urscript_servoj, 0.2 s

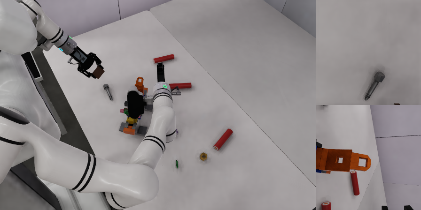R joints 38 96 -127 -67 -49 -24 4, 459 31 206, 45 82 -36, 17 31 93, 28. L joints -12 -61 143 126 154 43 -2, 279 218 121, 43 -27 -86, 88 33 34, 42. Camera 115 -540 935, 29 50 -82, 86 -51 0
servoj([0.6594, 1.6824, -2.2241, -1.1772, -0.8574, -0.4243, 0.0658]) # right
rq_move(143) # right
servoj([-0.2161, -1.0651, 2.4871, 2.1969, 2.6823, 0.7447, -0.0433]) # left
rq_move(86) # left

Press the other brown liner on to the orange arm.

rq_move(145) # right
servoj([-0.4833, -1.1268, 2.5236, 2.2223, 2.5641, 0.9707, -0.0129]) # left
rq_move(136) # left
